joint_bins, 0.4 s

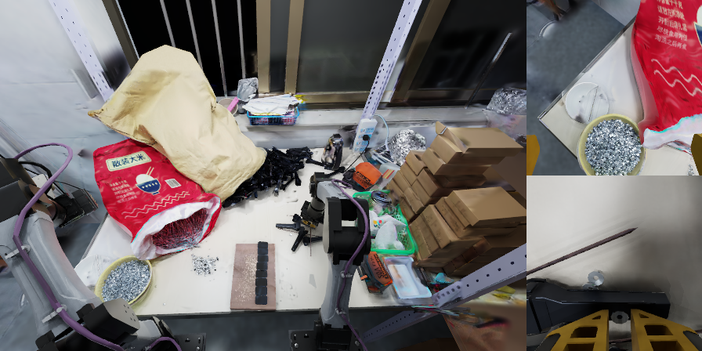R joints -5 121 87 -54 -5 25, 401 -248 26, 5 8 -100, -49 -86 -10, 10. L joints 42 81 106 -78 0 0, 236 443 354, 46 41 -79, 67 -74 0, 93. Camera -91 -50 827, 69 -1 -72, -3 -100 -1

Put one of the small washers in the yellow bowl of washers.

128 117 152 93 125 122 7 128 128 128 128 128 128 255
